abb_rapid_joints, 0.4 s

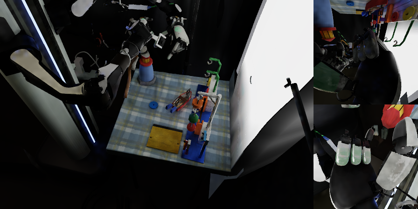R joints 3 -102 64 -131 43 34, 284 193 196, -17 -4 -99, 40 -91 -3, 53, tips 48 117 71, 59 44 83, 27 85 -4, 45 78 -12, 57 81 -32. L joints 68 -56 103 38 -88 -35, 358 262 144, -68 -72 -16, 72 -69 3, 89, tips 31 -132 75, 37 -17 85, 18 -76 6, 34 -76 -8, 48 -75 -21. Camera 505 -573 815, -13 59 -79, 98 21 0
T_ROB_R: MoveAbsJ [2.7,-102.1,64.0,-130.8,43.3,33.5], vmax, fine, tool0;
T_ROB_R: g_MoveTo 53.0;
T_ROB_R: Set_thumb [48.0,116.9,70.6];
T_ROB_R: Set_index [58.9,44.4,83.3];
T_ROB_R: Set_middle [27.1,85.0,-4.5];
T_ROB_R: Set_ring [45.0,78.1,-12.2];
T_ROB_R: Set_little [56.7,80.6,-31.7];
T_ROB_L: MoveAbsJ [68.1,-56.0,103.3,38.4,-88.4,-34.9], vmax, fine, tool0;
T_ROB_L: g_MoveTo 89.4;
T_ROB_L: Set_thumb [30.8,-132.0,75.0];
T_ROB_L: Set_index [36.5,-17.0,85.0];
T_ROB_L: Set_middle [18.4,-76.1,5.5];
T_ROB_L: Set_ring [33.7,-75.6,-7.8];
T_ROB_L: Set_little [48.5,-75.3,-21.1];

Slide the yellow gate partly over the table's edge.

T_ROB_R: MoveAbsJ [-1.6,-87.7,56.4,-115.7,32.0,22.6], vmax, fine, tool0;
T_ROB_R: g_MoveTo 59.4;
T_ROB_R: Set_thumb [48.0,116.6,70.6];
T_ROB_R: Set_index [59.0,44.7,83.3];
T_ROB_R: Set_ring [45.0,78.1,-12.1];
T_ROB_L: g_MoveTo 94.8;
T_ROB_L: Set_thumb [30.9,-131.8,75.0];
T_ROB_L: Set_index [36.6,-17.2,85.0];
